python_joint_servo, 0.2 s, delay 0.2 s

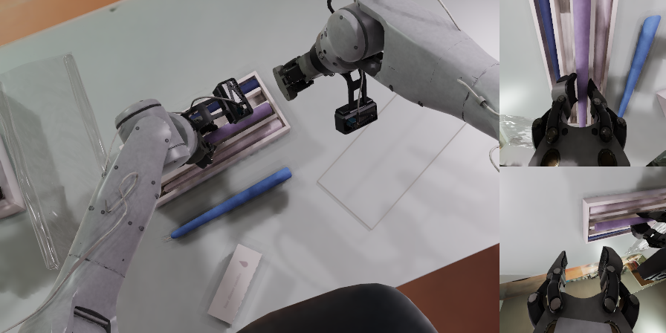R joints 9 -64 -32 -58 -141 -6 -50, 548 -161 123, 10 32 -94, -22 93 29, 61. L joints 32 -83 -34 -55 58 -40 -58, 507 16 55, 14 -31 -94, -97 -23 -7, 18. Camera 192 33 1288, 20 -6 -98, -29 -96 0
right.servo_j([0.159, -1.109, -0.560, -1.013, -2.466, -0.106, -0.874])
right.gripper.move(0.061)
left.servo_j([0.566, -1.446, -0.597, -0.956, 1.013, -0.691, -1.014])
left.gripper.move(0.018)

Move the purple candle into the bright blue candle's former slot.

right.gripper.move(0.060)
left.servo_j([0.531, -1.518, -0.571, -0.849, 1.037, -0.695, -1.015])
left.gripper.move(0.000)
